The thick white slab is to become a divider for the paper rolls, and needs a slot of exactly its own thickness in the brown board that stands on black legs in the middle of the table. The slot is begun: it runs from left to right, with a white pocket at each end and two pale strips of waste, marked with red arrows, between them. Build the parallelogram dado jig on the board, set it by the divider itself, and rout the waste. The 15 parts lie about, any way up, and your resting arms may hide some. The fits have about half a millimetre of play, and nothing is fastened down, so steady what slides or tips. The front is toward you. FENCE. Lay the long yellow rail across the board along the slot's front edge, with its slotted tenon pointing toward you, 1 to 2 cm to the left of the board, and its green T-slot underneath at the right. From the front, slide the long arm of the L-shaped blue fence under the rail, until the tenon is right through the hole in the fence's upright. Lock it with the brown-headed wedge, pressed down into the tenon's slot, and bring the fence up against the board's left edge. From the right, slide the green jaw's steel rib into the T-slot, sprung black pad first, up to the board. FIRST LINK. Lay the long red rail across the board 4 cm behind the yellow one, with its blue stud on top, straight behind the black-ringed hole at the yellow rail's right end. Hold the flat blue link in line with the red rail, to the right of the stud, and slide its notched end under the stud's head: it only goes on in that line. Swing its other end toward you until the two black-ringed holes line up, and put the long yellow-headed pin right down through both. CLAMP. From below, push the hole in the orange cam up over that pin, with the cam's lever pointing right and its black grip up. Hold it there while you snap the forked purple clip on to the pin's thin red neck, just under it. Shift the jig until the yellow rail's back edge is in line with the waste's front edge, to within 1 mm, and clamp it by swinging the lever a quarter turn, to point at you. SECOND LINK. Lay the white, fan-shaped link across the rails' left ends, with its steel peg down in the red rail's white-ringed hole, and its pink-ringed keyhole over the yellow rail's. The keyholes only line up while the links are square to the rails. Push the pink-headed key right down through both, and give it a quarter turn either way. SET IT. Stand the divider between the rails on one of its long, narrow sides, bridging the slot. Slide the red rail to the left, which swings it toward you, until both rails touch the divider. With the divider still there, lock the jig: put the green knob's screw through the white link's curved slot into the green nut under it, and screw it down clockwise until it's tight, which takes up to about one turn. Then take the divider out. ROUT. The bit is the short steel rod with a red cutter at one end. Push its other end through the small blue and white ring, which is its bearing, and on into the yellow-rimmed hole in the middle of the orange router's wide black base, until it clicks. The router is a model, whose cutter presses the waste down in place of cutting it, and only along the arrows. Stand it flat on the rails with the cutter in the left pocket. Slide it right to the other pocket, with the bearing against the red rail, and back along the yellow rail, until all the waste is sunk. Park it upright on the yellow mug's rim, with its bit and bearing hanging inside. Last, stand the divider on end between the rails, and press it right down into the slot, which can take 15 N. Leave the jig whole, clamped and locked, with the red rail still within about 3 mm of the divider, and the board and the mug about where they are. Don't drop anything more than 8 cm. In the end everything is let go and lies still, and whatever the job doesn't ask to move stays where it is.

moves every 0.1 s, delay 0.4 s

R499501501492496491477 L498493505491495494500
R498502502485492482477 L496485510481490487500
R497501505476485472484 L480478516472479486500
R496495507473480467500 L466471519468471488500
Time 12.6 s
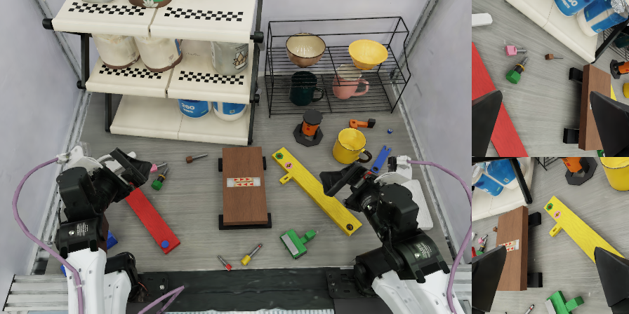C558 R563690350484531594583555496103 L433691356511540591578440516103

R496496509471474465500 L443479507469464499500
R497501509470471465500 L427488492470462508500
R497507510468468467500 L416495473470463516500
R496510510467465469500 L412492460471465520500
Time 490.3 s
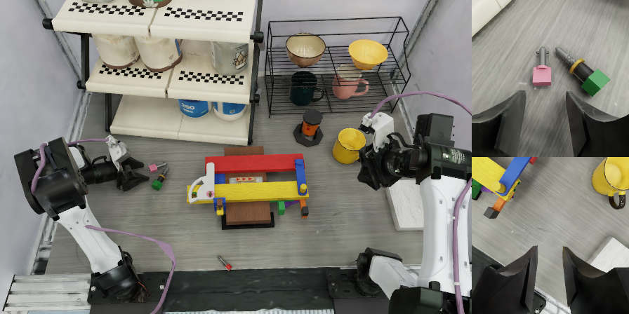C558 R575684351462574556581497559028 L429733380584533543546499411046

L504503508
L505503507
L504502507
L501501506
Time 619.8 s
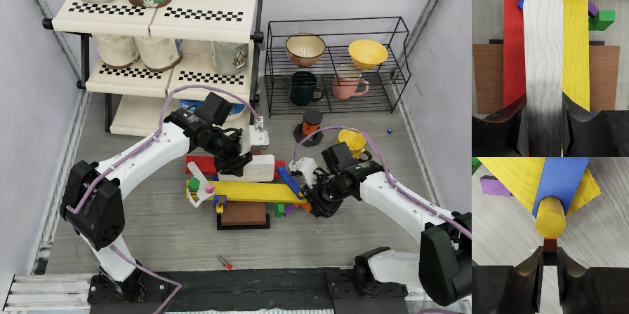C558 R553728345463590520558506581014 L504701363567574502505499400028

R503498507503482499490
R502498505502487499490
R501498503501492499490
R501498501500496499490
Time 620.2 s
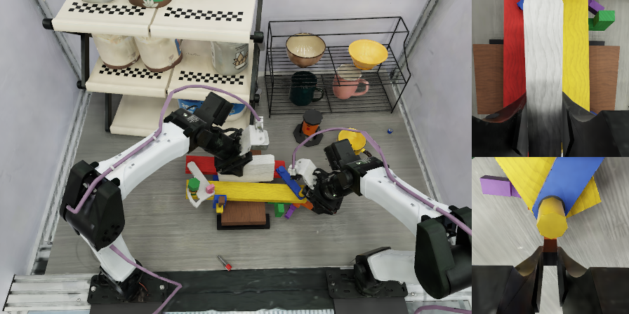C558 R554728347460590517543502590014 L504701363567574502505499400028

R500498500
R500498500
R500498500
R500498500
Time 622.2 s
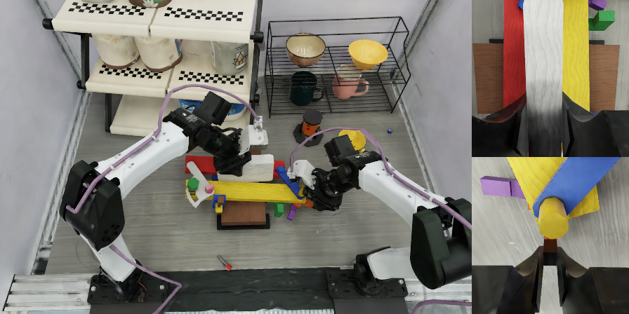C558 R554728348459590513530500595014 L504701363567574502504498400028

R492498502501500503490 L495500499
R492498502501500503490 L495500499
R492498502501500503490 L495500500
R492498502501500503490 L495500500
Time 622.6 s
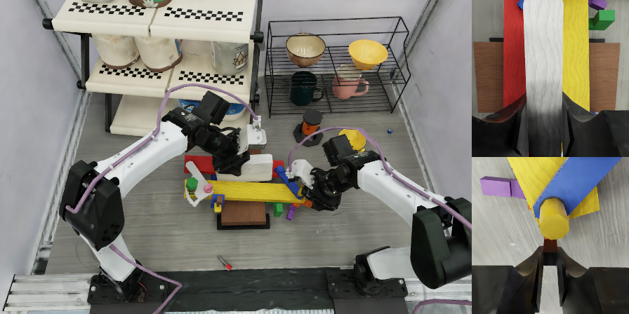C558 R553728348459590513530500595014 L503701363567574501504498400028

R493498502501499503490 L495500500
R495498502501499503490 L497500500
R496498502
R497499501
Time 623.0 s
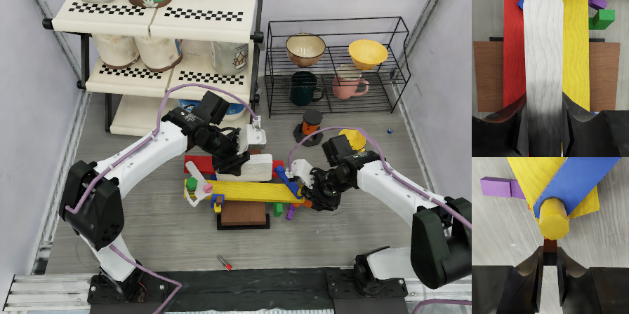C558 R553728348459590513531500595014 L503701363567574501504498400028

R497499501
R497499501
R497499501
R497499501
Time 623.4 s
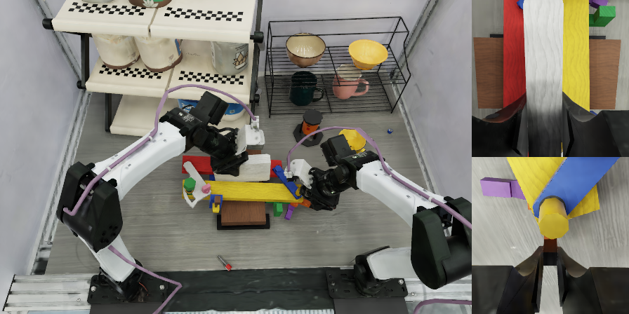C558 R552727348458590513531500595014 L502701363567574502505499400028

R497499501
R498499501
R498499501
R497499501
R497499501
R497499501
R498499501
R499498500500500499490 L500498500500500498490
R500497499500501498490 L499497500501500497490
R500495499500501496490 L498498500501501496490
R501494498500501495490 L497498500501501495490
R501492498500501493490 L497500501500501494490
R502492497500502492490 L498500501500502493490
R504491497500502491490 L499501501500502493490
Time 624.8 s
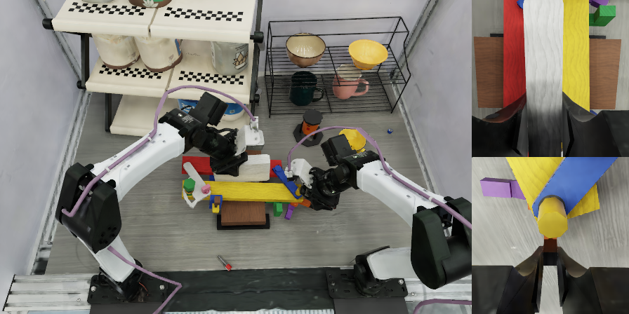C558 R552727348458590513531500595014 L501701363567574503505499400028

R505491497500502490490 L500501501501502492490
R505491497500502490490 L501501501501502492490
R505491497500502490490 L501502501500503492490
R505493496500502491490 L502501502500503493490
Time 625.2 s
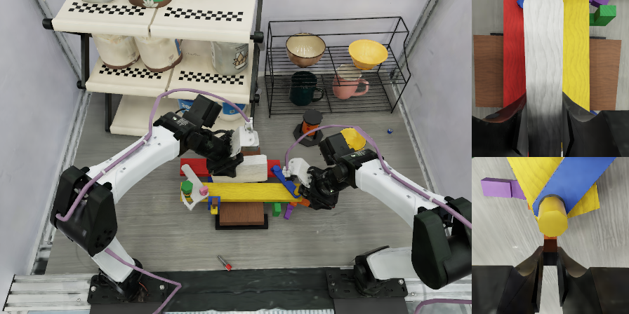C558 R551726348460591513531500595014 L499702363570572503506499400028

R506493496500502491490 L503501502500503493490
R506494497500502491490 L503501502500503494490
R506495497500502491490 L504502501500503494490
R506496497500501492490 L504501501500503495490
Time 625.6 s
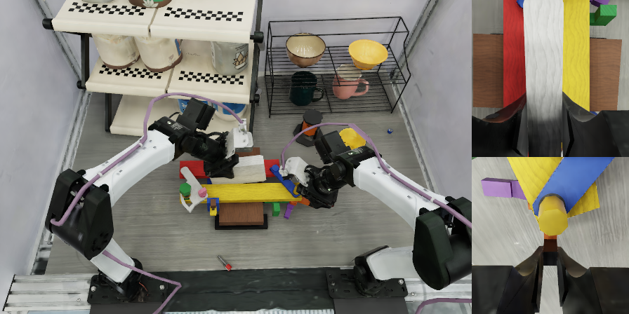C558 R551724348464592514531498595014 L498703362573568504506499400028

R506497497500501493490 L505500501500502496490
R506499497500501494490 L505499501500502496490
R506499497500501494490 L505499501500502496490
R506499497500501494490 L505499501500502497490
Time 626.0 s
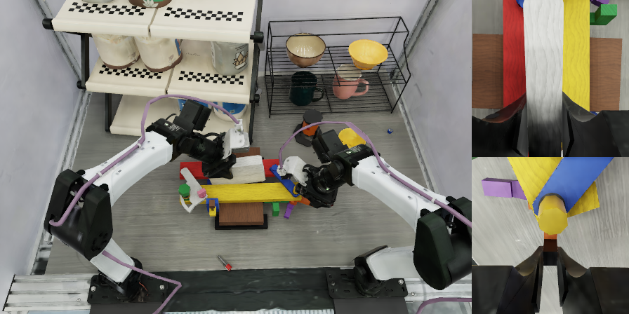C558 R551722348467593514532497595014 L497704363575566503505499400028

R506499498500501494490 L505499501500502497490
R506500498500501495490 L505498501500502497490
R506500498499501496490 L505499501500502497490
R506501498 L505499501500502497490
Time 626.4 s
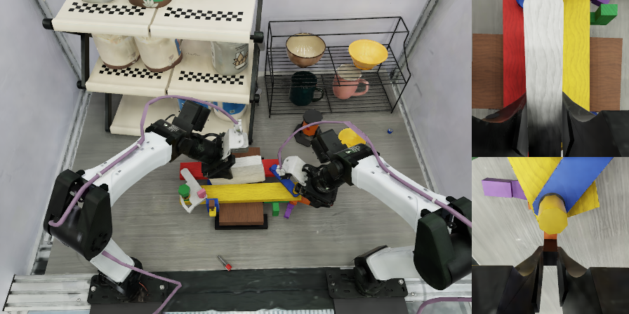C558 R551722348468594514532497595014 L497704363576565503505499400028

R506501498 L505499501500502498490
R506502498 L505499501
R506502498 L505499501
R505502499 L505499501
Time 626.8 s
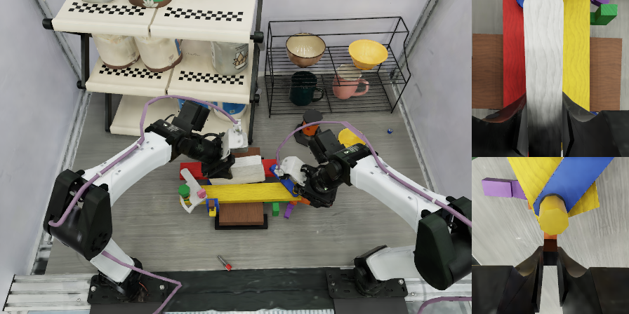C558 R551722348470594515532495595014 L497704363576565503505498400028

R505502499 L505499501
R504502499 L504499501
R504501500 L504499501
R503501500 L503499501
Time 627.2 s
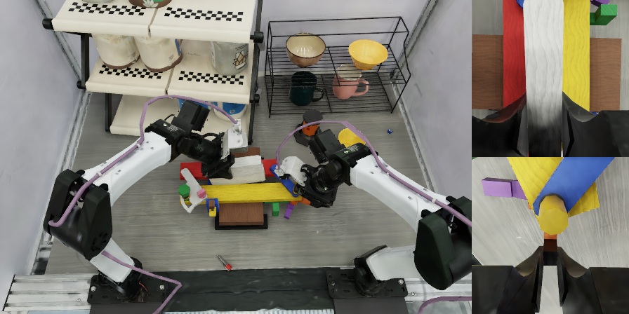C558 R551721347471595514532496595014 L497704363576564502505498400028

R503501500 L503499501
R503501501 L503499501
R502501501 L503499501
R502501501 L502499501
R502501500 L502499501
R502501500 L502499500
L502499500
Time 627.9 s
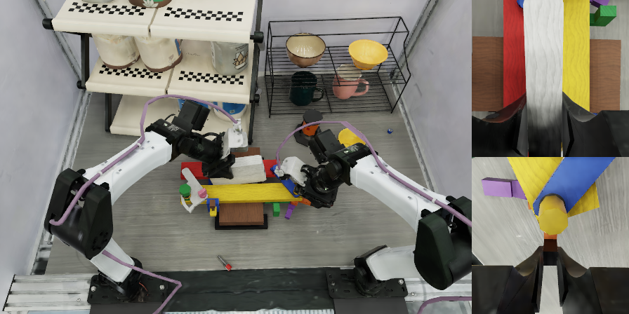C558 R552722347472595514532496594014 L498704363577564502504498400028

L502499501
L502499501
L502499500
L502499501
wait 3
R498499497500505501490
R497497494501511501490
R496497490500518501490
R495498487500523501490
R494499486500527501490
R493501485499529502490
R492501486499530502490
R491502486499530502490
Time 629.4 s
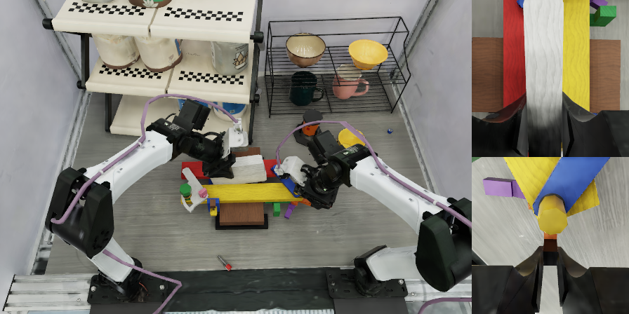C558 R552721346474595516540495592014 L498704363577564501504498400028

R493502489499523502490
R493502490499521503490
R492502490499521503490
R492502490499519503490
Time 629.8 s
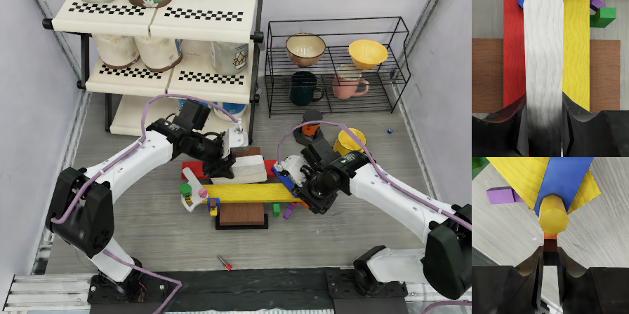C558 R550721343480595522560494580014 L498704363577564501503498400028

R491502490499520502490
R491502491499521503490
R491502491499521503490
R492502492499517503490
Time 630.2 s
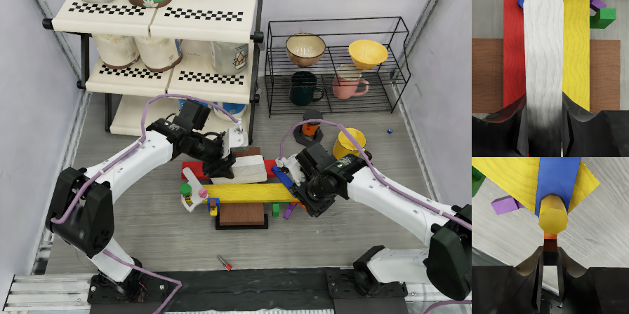C558 R548721342484595525574494567014 L498704363577564501503498400028

R494502494499512503490
R495502495498508503490
R496502495498506503490
R496502495498504503490
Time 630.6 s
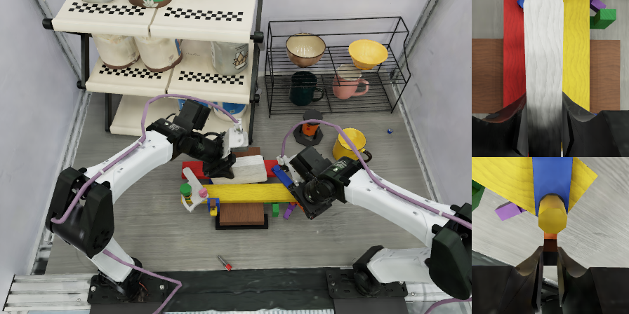C558 R547721341489595528583493556014 L498704363577564501503498400028

R496502495498504503490
R497502496499503502490
R498502496
R499502497
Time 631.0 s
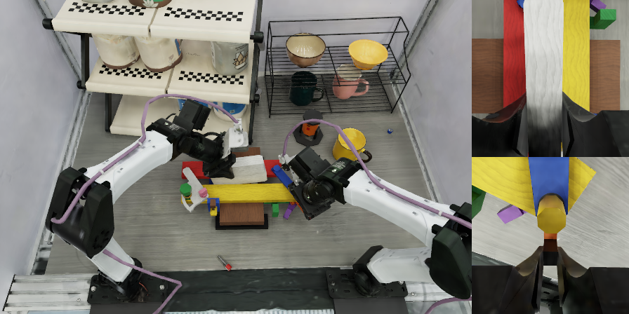C558 R546721340490595529586494551014 L498704363577564501503498400028

R499501497
R500501497
R500501498
R500501498
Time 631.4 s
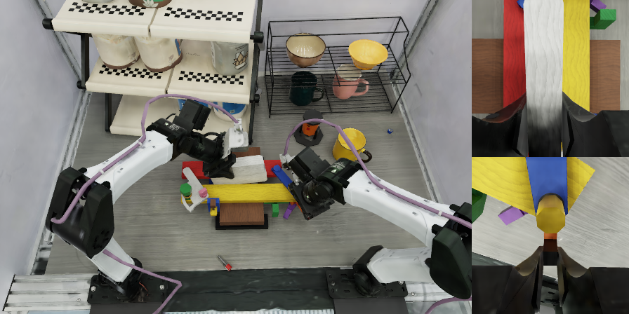C558 R546721340490595529588495547014 L498704363577564501503498400028

R500501498
R500501498
R500501498
R500501498
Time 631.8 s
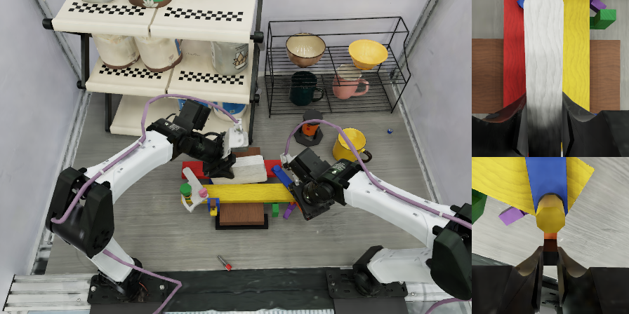C558 R546721340490595529588495547014 L498704363577564501503498400028

R500501498
R500501498
R498500498499504500490
R495499498500510500490
R492499497500516500490
R489499497499521501490
R487499497499524502490
R486498497498526502490
R489498498498521502490
R489498499498521503490
R488498499498521503490
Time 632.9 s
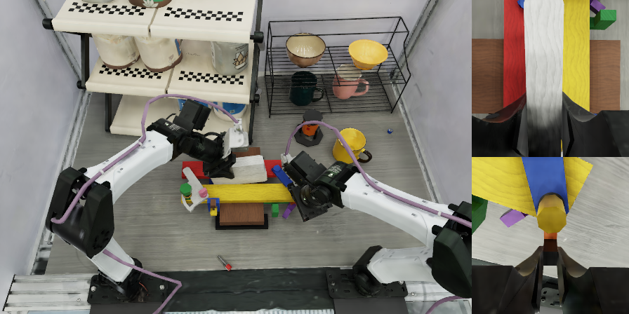C558 R545721339494594532593493537014 L498704363577564501503498400028

R489498499498518502490
R489497500498520502490
R488497500498521502490
R489497500498518502490
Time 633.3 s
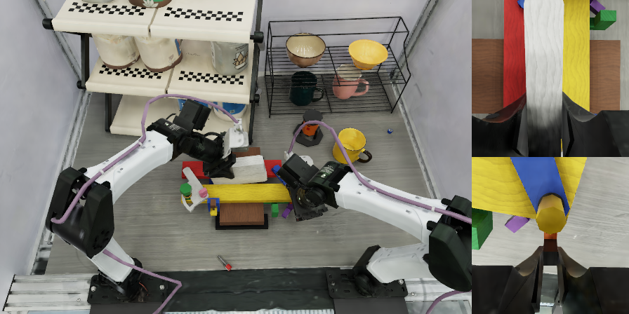C558 R542722339499594533598494521014 L498704363577564501503498400028

R492497501498514502490
R494498501499509502490
R495498501499506502490
R495498501499506501490
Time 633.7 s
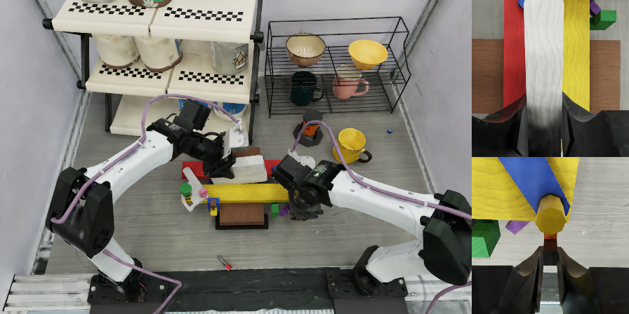C558 R540722338504595532600494505014 L498704363577564501503498400028

R495498501499505501490
R496498501499504501490
R496498501499503502490
R497498501
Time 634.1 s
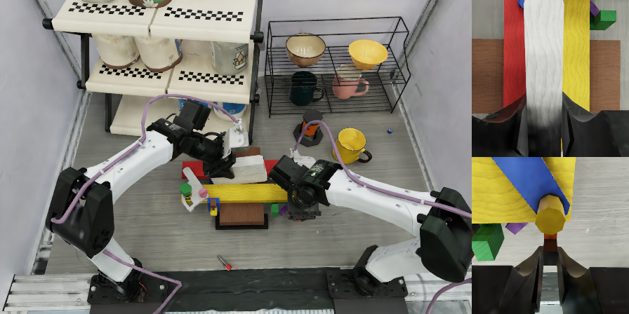C558 R540722338505595532600494500014 L498704363577564501503498400028

R497498501
R498498501
R498498501
R498498500
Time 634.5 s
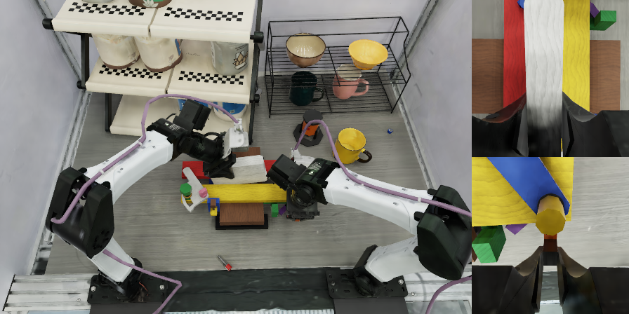C558 R539722338507595531600494496014 L498704363577564501503498400028

R498498500
R498498501
R498498501
R498498501
R498499500
R498499501
R498499501
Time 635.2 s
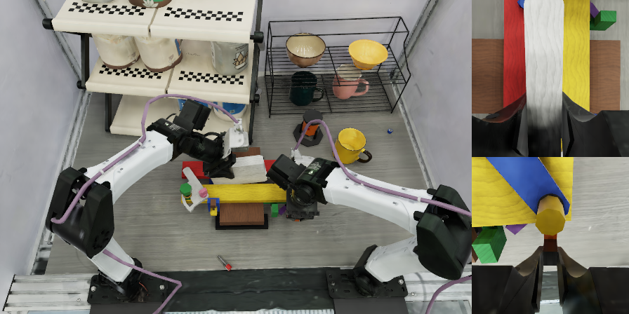C558 R539721338507595530600494495014 L498704363577564501503498400028

R498499501 L503497500501500499490
R498499501 L507495500
R498499501 L510492501501501498490
L512490502501501497490
L515488502501501496490
L518486502502502496490
L520484502501502495490
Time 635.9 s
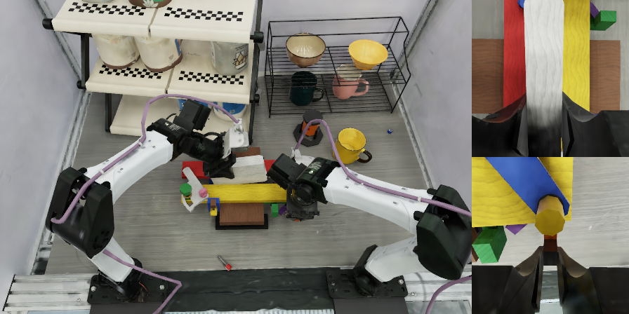C558 R539721338507595530600495495014 L499704363577564501503498400028

L522483502501502495490
L523482502501502494490
L524481502501502493490
L524480502501503493490
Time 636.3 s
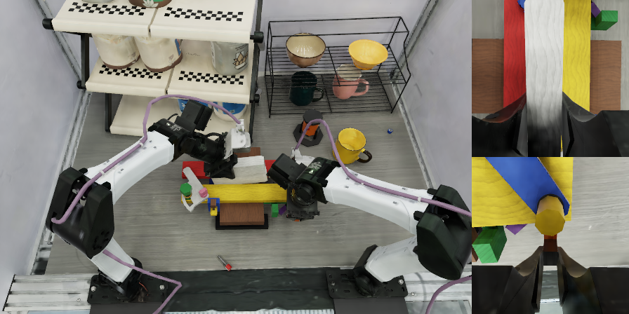C558 R539721338507595530600495495014 L499704363576565502504499400028

L526479502500503492490
L527478502500503492490
L529477501501504491490
R498499500 L528477501501504490490
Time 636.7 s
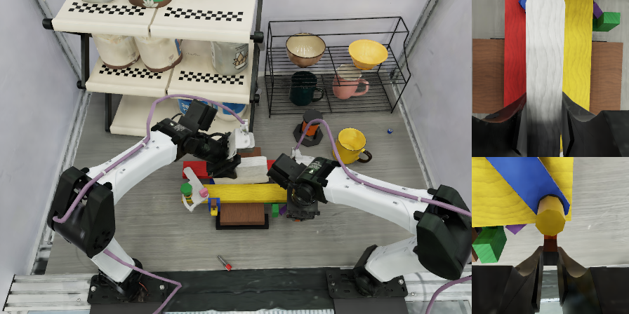C558 R539721338507595530600494495014 L500704363574567503505499400028

R498499500 L527477501501504489490
R498499501 L526477501501504489490
R498499501 L526477501501504489490
R498499501 L526477501501504489490
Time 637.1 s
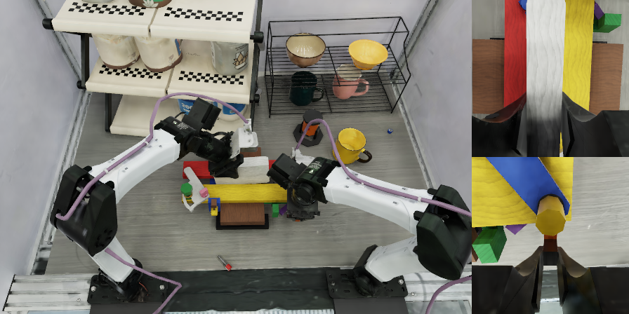C558 R540721338507595529600494495014 L501704363573569503505499400028

R498499501 L525477501501504489490
R498499501 L525477501501504488490
R498500501 L525477501501504488490
R498500500 L525477501501504488490
R498499501 L526477501501504488490
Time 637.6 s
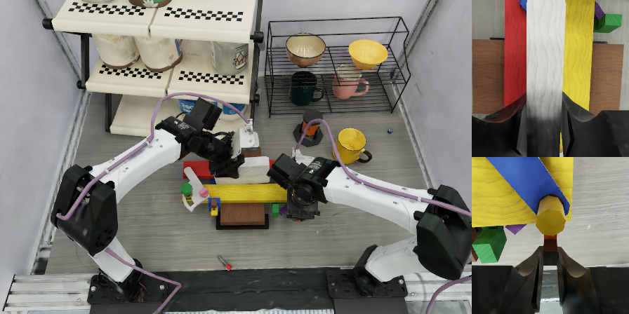C558 R540721338507595529600494495014 L502704363572569503506499400028

R498499501 L525477501501504488490
R498500501 L525477501501504488490
L525477501501504488490
L500500500500500500490
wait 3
L502497500
L503494500501501498490
L504494499
L504493499500501497490
L504493499500501497490
L504492499500501497490
L505491501501501497490
L505490502503501497490
L505490504504501496490
L506489506505501496490
L506488506505501496490
L506488506505501496490
L506489504504501496490
L505490502503501496490
L505491501501501497490
L505491500500501497490
L505490501501501496490
L505490501502501496490
L506489503503501496490
L506488504504501496490
L506489504504501496490
L506489503503501496490
L506489503503501496490
L506489503503501496490
L506489503503501496490
L506489503503501496490
L506489503503501496490
L506490503503501496490
L505490503503501496490
L505490503503501496490
L505490503503501496490
L505490503503501496490
L505490503503501496490
L505490503503501497490
L505490503503501497490
L505490503503501497490
L505491503503501497490
L505491503503501497490
L505491504503501497490
L505491504503501497490
L505492504503501497490
L505493504503501497490
L504495504503501497490
L504495504503501497490
L503496504503501497490
L499505501
R501500503 L485541488489499511490
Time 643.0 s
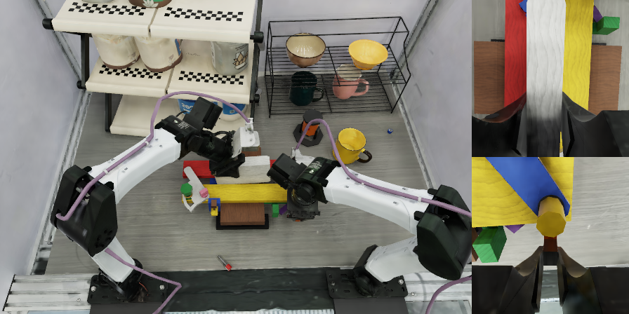C558 R540721338507595529600494495014 L502703363573569503506499400028

R502500504 L479567483481497519490
R502500504 L478569483481497519490
R502500504 L478560483483497518490
R501500504 L480542485487498515490
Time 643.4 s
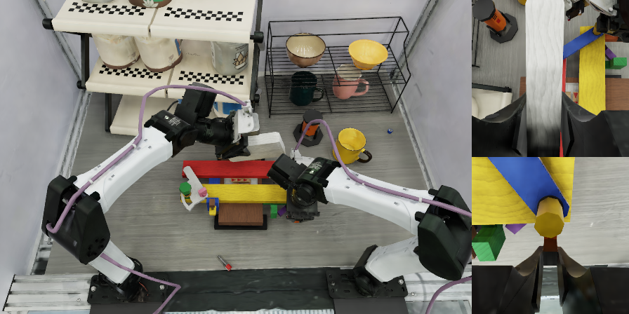C558 R539721337505596528600496496014 L509684369585552513504518402028

R501500504 L485521488492498510490
R501500503 L490508491495499506490
R501500504 L493503492496500503490
R501500503 L496501493497500502490
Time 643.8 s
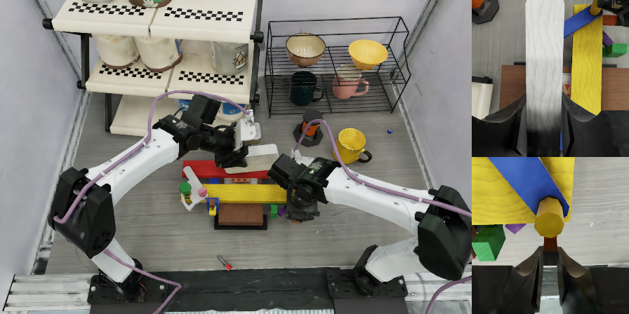C558 R539721337505596528600496496014 L506697367579561508504507400028

R501500503 L498499495
R501500503 L500497498
R501500503 L500497499
R501500503 L500496499
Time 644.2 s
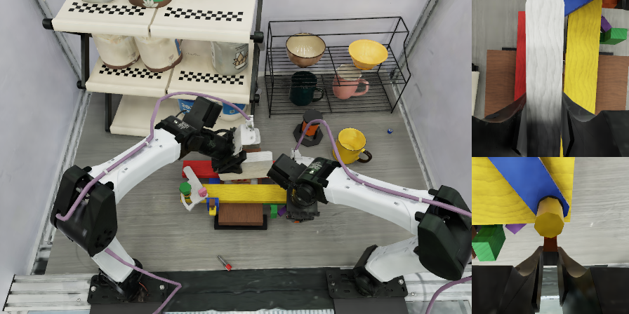C558 R539721337505596528600496496014 L504701365575566506505503400028

R501500503 L500497499
R501500502 L500497499
R501500502 L500497499
R500500501501500500515 L500497499
R499499500500500500515 L500497499
R499499500500500500514 L501497500
R504500497 L502497501
R506500497498501498500 L502497502
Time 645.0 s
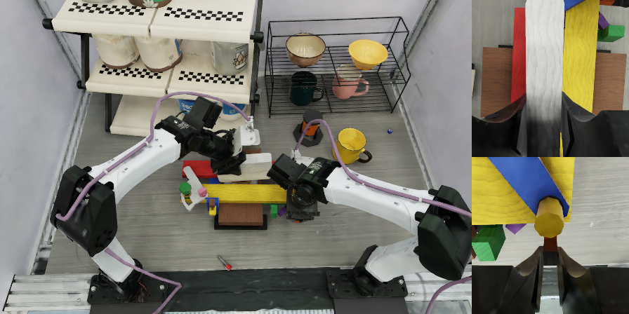C558 R539721337505596528600496496014 L503702364574567505505502400028

R506500497498501498500 L502497502
R506500497498501498500 L502497502
R506500497498501498500 L502497502
R506500497498501498500 L502497502
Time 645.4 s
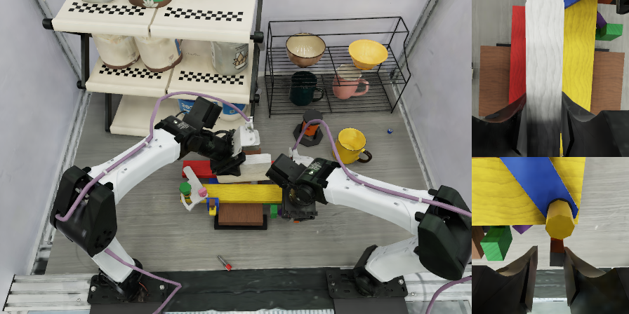C558 R537721338503595530600498497028 L503702364574567505505501400028

R505500497498501498500 L502497502
R505500497498501498500 L502497502
R505500497498501498500 L502497502
R505500497498501498500 L502497502
R505500497498501498500 L502497502
R504500497 L502497502
R504500497 L501498501
R504501497 L501498501
R504502497 L501498500
R503502497
R503502498
R502502498
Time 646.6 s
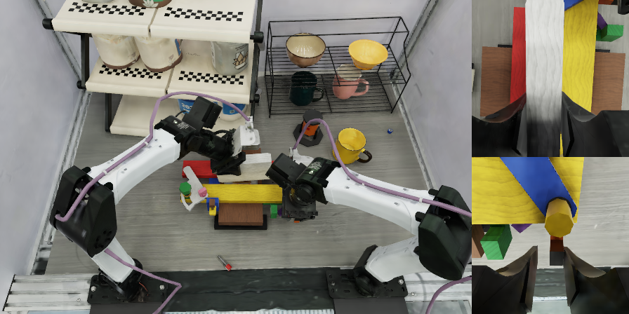C558 R537721338504595530600497496028 L503701364574567505505502400028

R502502499
R502502499
R502502499
R502501499
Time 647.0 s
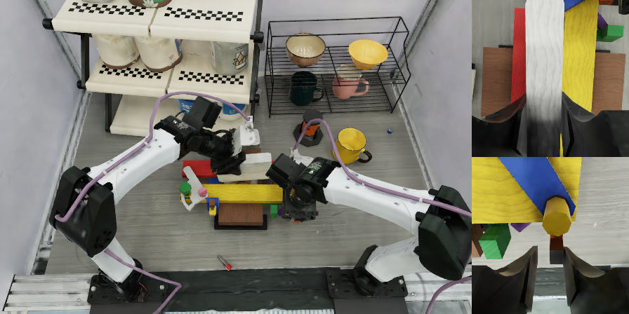C558 R538721337504596529600497496028 L503701364574567505505502400028

R502501500
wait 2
R501497500 L500500500
R500493500 L500500501
R500489501 L499489501
R499486502501499500500 L499478500
R499485502 L499456500
R500485502 L497441497
R501484501 L479449504497495509490
R500483502 L462469511496489517490
